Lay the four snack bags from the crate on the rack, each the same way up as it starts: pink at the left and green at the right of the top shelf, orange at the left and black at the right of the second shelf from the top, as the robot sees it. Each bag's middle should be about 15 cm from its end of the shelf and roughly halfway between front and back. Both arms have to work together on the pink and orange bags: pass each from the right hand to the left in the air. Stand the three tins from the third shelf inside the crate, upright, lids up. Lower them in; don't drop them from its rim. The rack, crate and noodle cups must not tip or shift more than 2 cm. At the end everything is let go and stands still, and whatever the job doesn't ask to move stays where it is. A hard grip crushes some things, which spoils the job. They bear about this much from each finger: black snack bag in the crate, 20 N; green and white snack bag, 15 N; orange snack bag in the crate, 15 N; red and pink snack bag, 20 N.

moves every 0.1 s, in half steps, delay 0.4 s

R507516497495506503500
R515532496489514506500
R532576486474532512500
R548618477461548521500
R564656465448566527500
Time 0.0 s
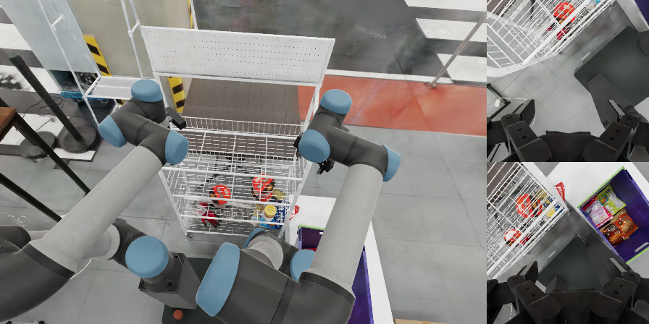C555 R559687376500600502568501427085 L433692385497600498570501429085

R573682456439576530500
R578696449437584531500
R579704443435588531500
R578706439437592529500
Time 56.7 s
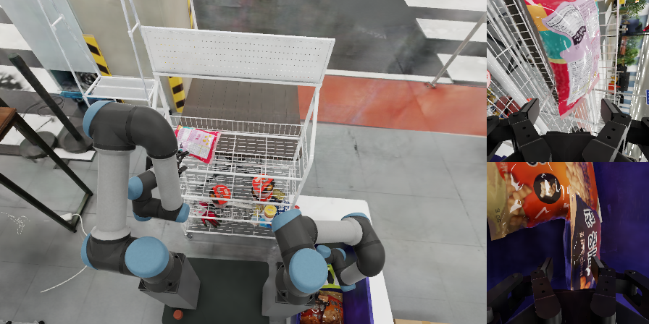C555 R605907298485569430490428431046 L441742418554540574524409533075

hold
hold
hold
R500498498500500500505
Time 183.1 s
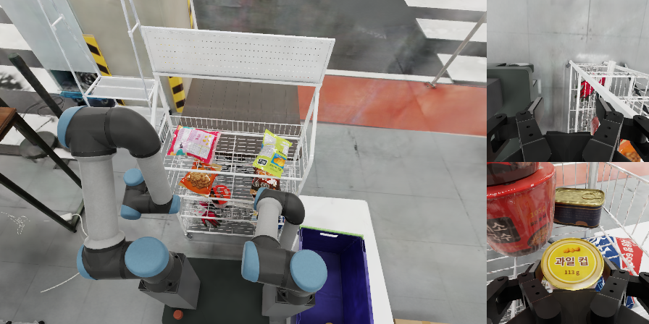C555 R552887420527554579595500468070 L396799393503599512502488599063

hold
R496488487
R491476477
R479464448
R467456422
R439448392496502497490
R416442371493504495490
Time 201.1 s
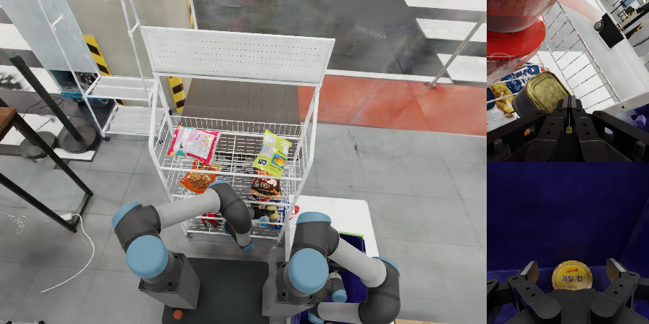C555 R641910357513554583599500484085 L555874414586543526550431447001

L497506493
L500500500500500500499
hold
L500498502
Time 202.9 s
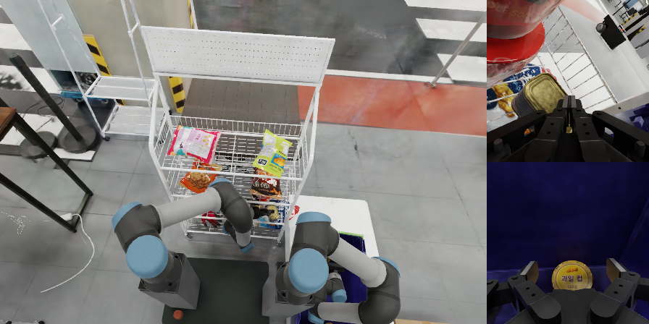C555 R641910357513554583599500484085 L554872414585544530553432450001

L509492505508420503499
L508496503508430503499
L508502501506440503499
L508510499506456501499
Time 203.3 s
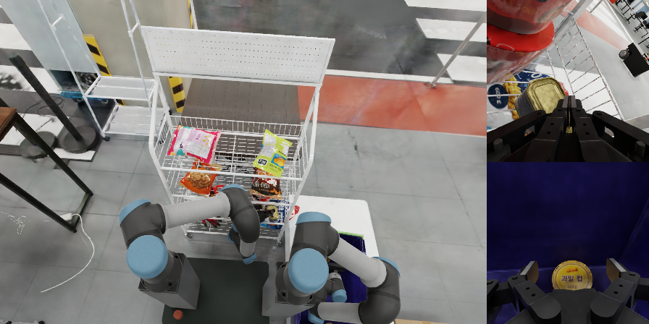C555 R641910357513554583599500484085 L555871416571545554567434466001

L508516499504470501499
L508514499504482499499
L504512499502490500499
L502508498
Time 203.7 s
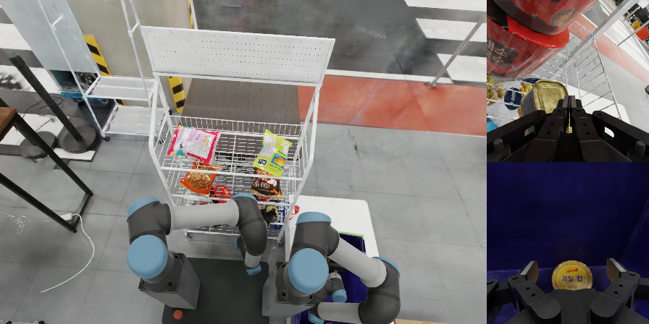C555 R641910357513554583599500484085 L555872416550545574576437487001

L502504498
hold
hold
hold
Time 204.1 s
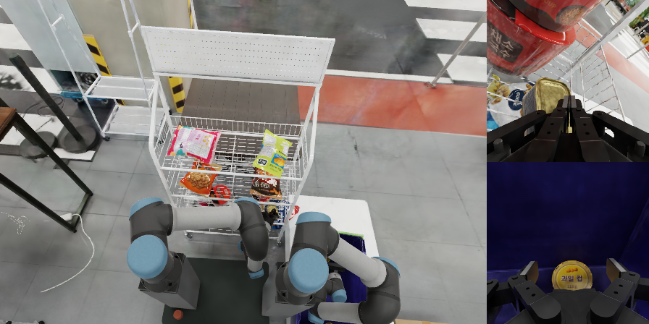C555 R641910357513554583599500484085 L556873417543544579577437493001

hold
hold
L500502500
hold
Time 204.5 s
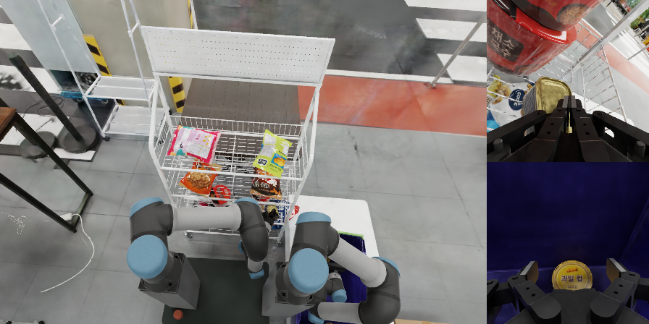C555 R641910357513554583599500484085 L556874416542544579577437494001

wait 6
L500506500
L500506500
L500506500
L498506500
L498506500
L496506499
L496506499500504500499
L496506499500508500499
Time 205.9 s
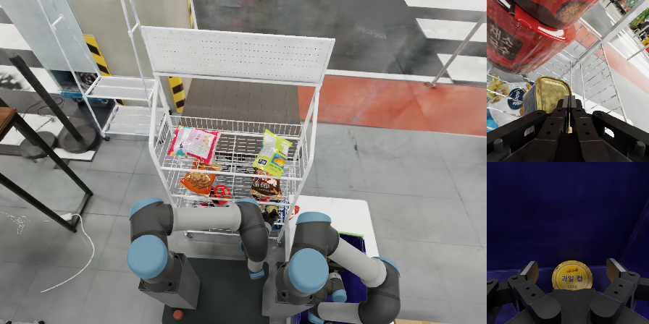C555 R641910357513554583599500484085 L557874416542544579577437494001

L494506497500520500499
L494506497500530502499
L494504497500538502499
L492504497500544502499
L492504497500546502499
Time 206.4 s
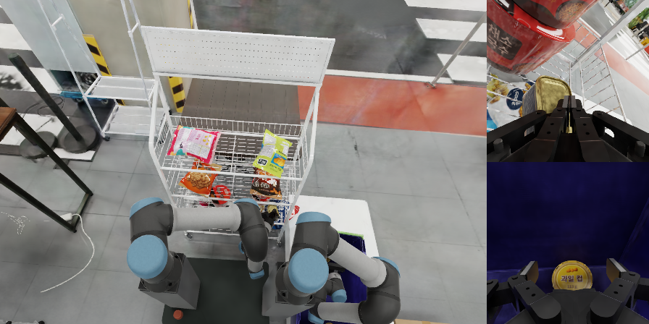C555 R641910357513554583599500484085 L557874416544543579577436493001

L491506495500546502499
L491506495500546502499
L489506494500544502499
L488506496500544502499
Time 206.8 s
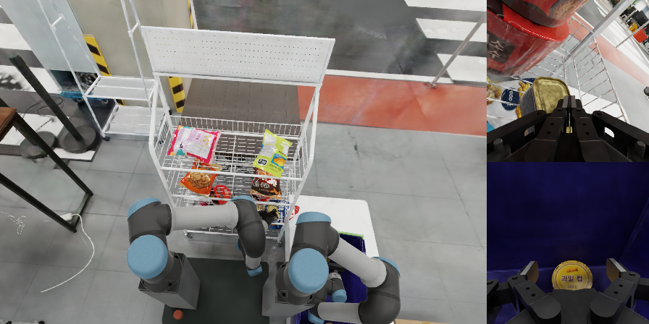C555 R641910357513554583599500484085 L557874417553543573575436484001

L488506496500544502499
L490506497500544500499
L490506497500544500499
L490506497500544500499
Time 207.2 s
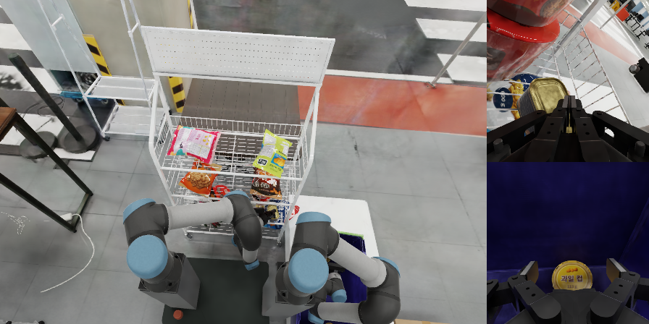C555 R641910357513554583599500484085 L557874416567543560570436468001

L490506497500544502499
L490506497500544502499
L490508497500544502499
L490506497498540502499
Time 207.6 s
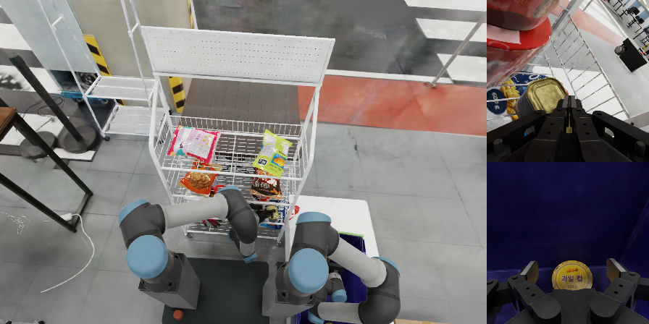C555 R641910357513554583599500484085 L556874416576543549564436457001

L490506497498536502499
L490506497498528502499
L492506497498522502499
L492506497498514502499
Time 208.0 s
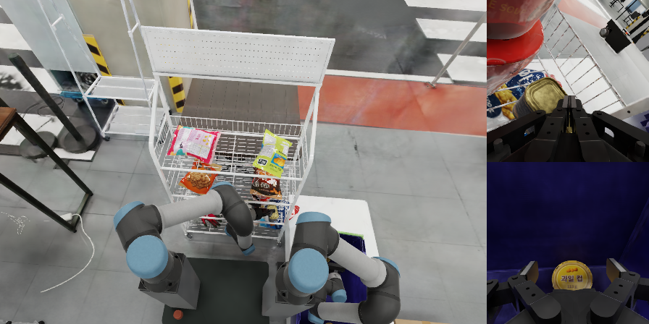C555 R641910357513554583599500484085 L556874416584543532554437444001

L494506499500508502499
L496506499
L496506499
L500500500
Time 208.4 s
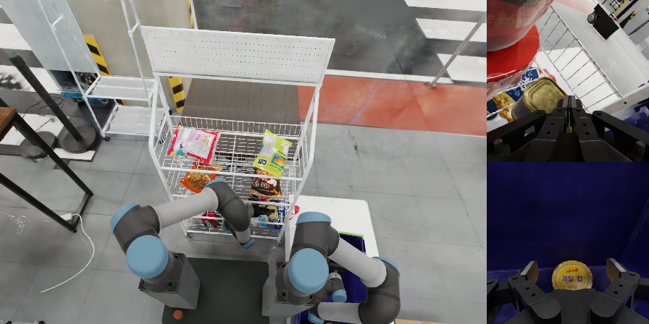C555 R641910357513554583599500484085 L555874416588543522546436438001

hold
L500498500
hold
hold
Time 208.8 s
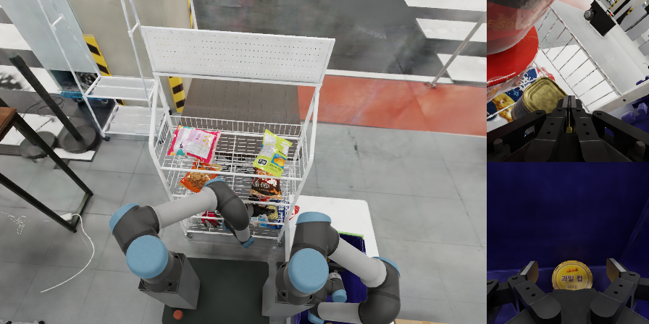C555 R641910357513554583599500484085 L555874416588543519544437437001

hold
hold
hold
hold
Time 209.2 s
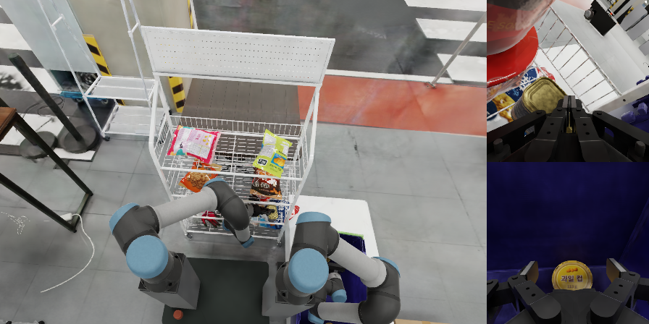C555 R641910357513554583599500484085 L555874416588543518544437437001

hold
hold
hold
L502490500499492496499
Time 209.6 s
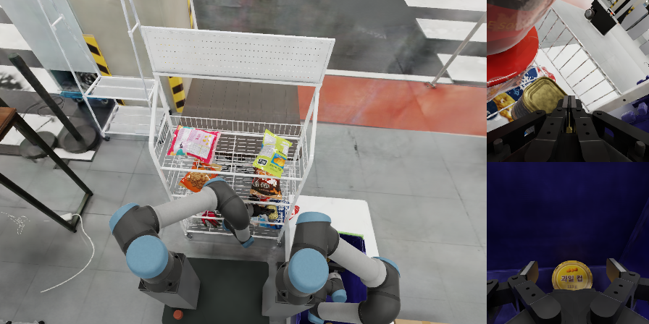C555 R641910357513554583599500484085 L555874416588544518545437437001

L502482500497484495499
L500480498488466488499
L501480496479450481499
L499484492468432471499
L497490490459420462499
L496496485452410457499
L492500483448406452499
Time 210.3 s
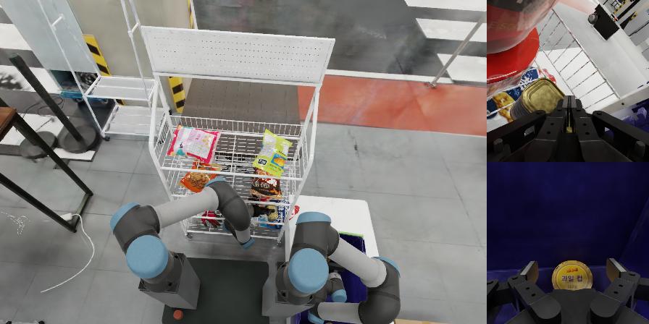C555 R641910357513554583599500484085 L555873416587543523548435441001

L490502482448402452499
L489504480448402452499
L488504482450408454499
L488504482454414457499
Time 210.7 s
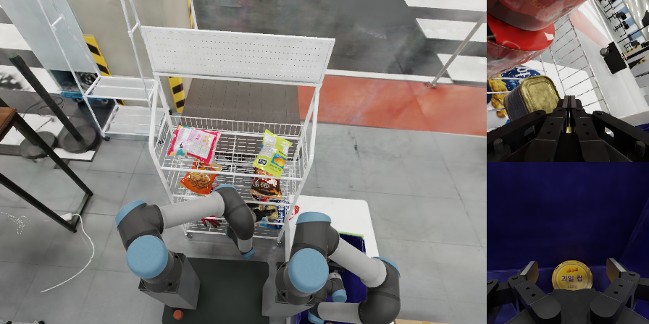C555 R641910357513554583599500484085 L555871415582537544553421469001

L490508484463428464499
L494508487470440469499
L495514489479458479499
L497520493486472484499
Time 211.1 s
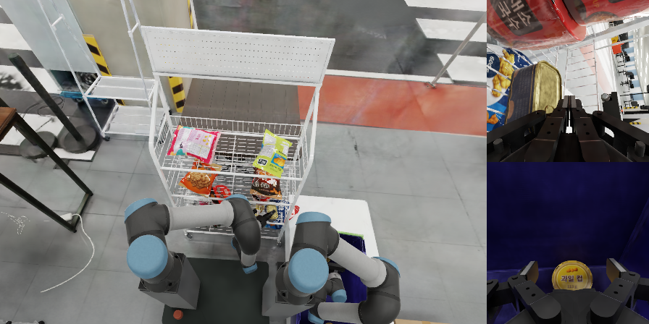C555 R641910357513554583599500484085 L555871413566535567541409507001

L499518496491484491499
L500514498495490495499
L500510498
L500506498
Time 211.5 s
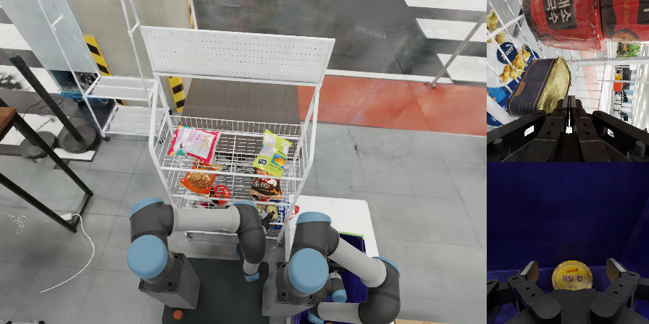C555 R641910357513554583599500484085 L554873412551537577524407529001

L498504498
hold
hold
hold
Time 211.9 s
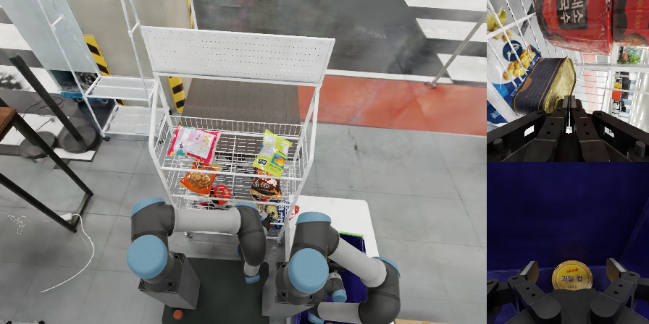C555 R641910357513554583599500484085 L554874411548538579520408532001

L498502500
hold
hold
hold
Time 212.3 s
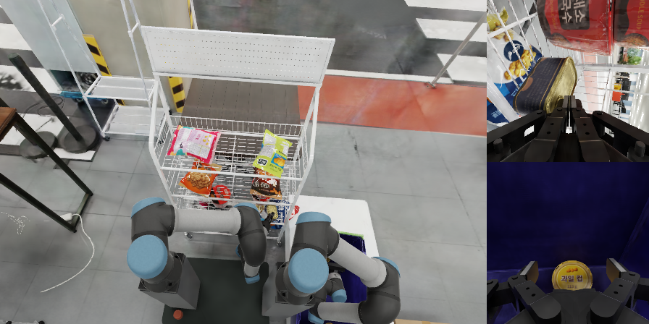C555 R641910357513554583599500484085 L554874411548538579520408533001

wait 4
L500504500
L500504500
L500504500
hold
hold
hold
L498502502500504500499
L496502501500506500499
L490502503500516500499
L485504504500522500499
L481504505500530500499
L477504507502534502499
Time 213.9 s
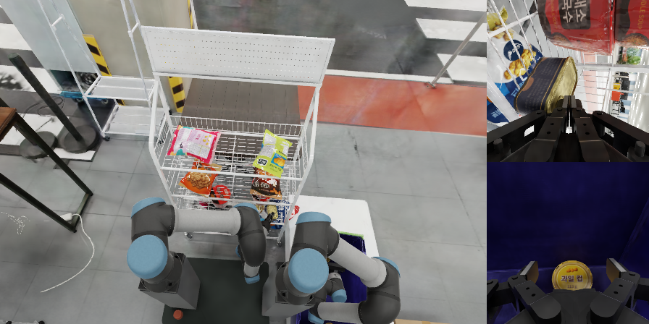C555 R641910357513554583599500484085 L554874411548538579519407533001

L475504506502536502499
L473504506502538502499
L471504506500538502499
L471504506500538502499
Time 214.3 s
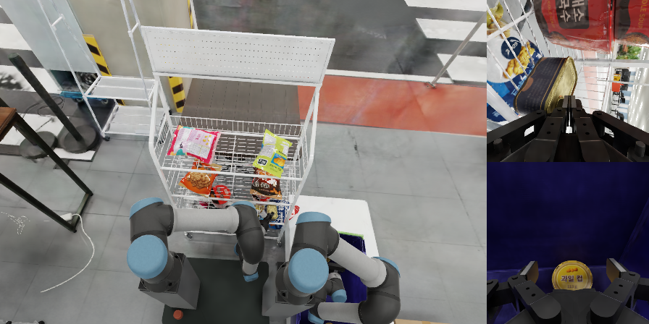C555 R641910357513554583599500484085 L553874412555538575521407531001

L471506504500536502499
L471506504500536502499
L473506504500536502499
L475506504500534502499
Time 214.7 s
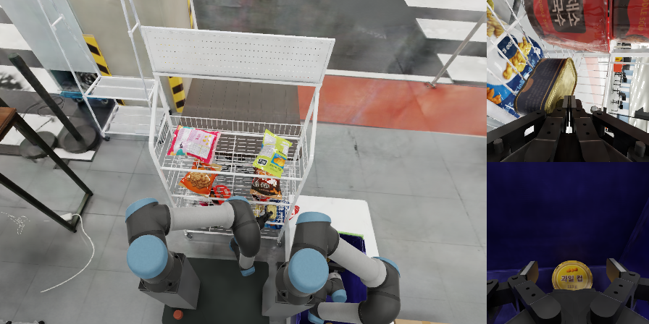C555 R641910357513554583599500484085 L551874412566537565526407527001

L479506503500526500499
L479506503500524500499
L481504503500522502499
L483504504500522502499
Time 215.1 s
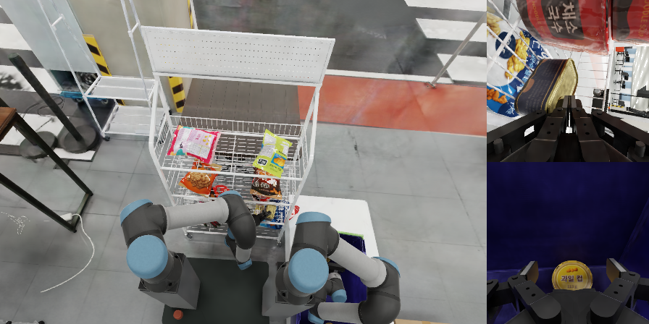C555 R641910357513554583599500484085 L549874413574538556530407523001

L483504504500522502499
L485504504500520502499
L485504504500518502499
L487504504500516502499
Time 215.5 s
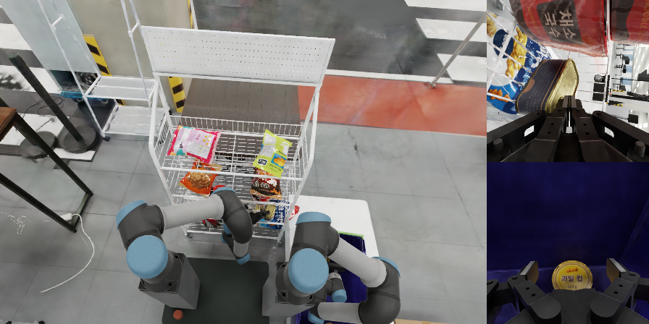C555 R641910357513554583599500484085 L547874413580537547532407519001

L489504505500512502499
L491504505498512502499
L491502505498512502499
L491502505498512502499
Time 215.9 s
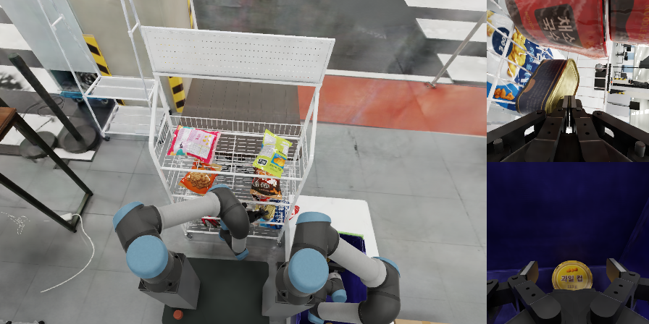C555 R641910357513554583599500484085 L545874413585537538534407515001

L491502507500512502499
L491502507500512502499
L493502507500510502499
L493502505500510500499
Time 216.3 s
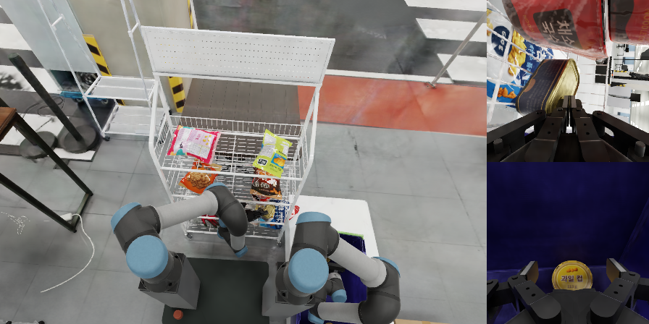C555 R641910357513554583599500484085 L544875413587537533535407513001

L493500505500510500499
L493500505500510500499
L493502505500510502499
L493502505500508502499
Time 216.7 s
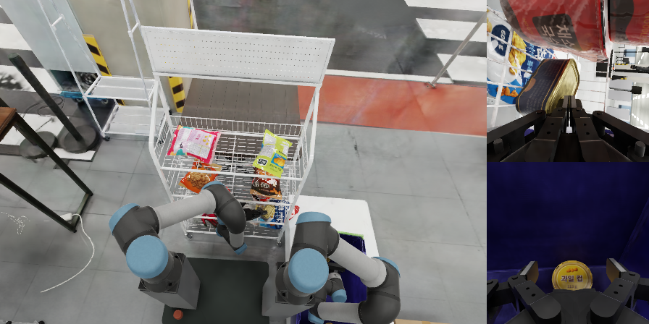C555 R641910357513554583599500484085 L543875414588538529536407511001

L493502505500508502499
L495500505
L497500506
L497500506
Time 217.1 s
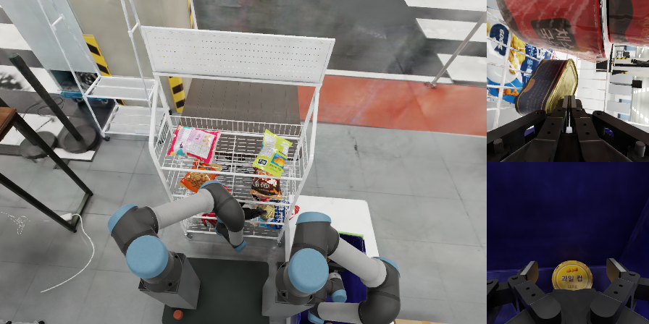C555 R641910357513554583599500484085 L542875414589537525536407509001

L499500506
L500500500
hold
L500498500
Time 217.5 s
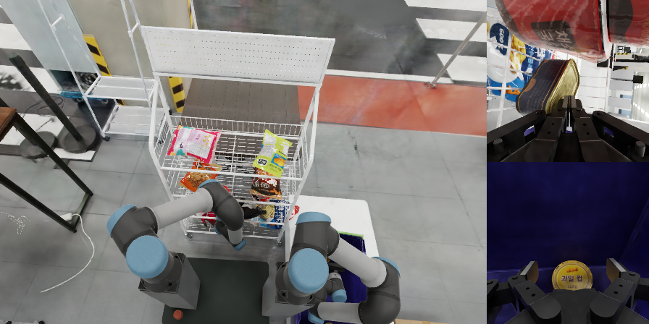C555 R641910357513554583599500484085 L542875414590538522537407508001

hold
hold
hold
hold
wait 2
